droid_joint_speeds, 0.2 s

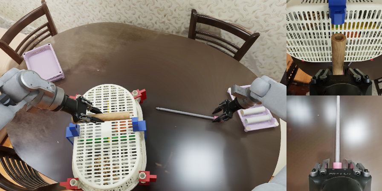R joints 5 21 -82 59 44 4 -54, 432 -509 26, 17 39 -90, 87 -48 -5, 45. L joints -18 -44 62 -90 136 -23 -63, 462 10 279, -14 -62 -77, 98 -21 0, 28. Camera 66 -25 1026, 50 -16 -85, -30 -95 0

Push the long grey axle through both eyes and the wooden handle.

[-0.36, -0.04, 0.08, -0.35, 0.46, 0.78, -0.01, 0.55, 0.00, 0.00, 0.00, 0.00, 0.00, 0.00, 0.00, 1.00]
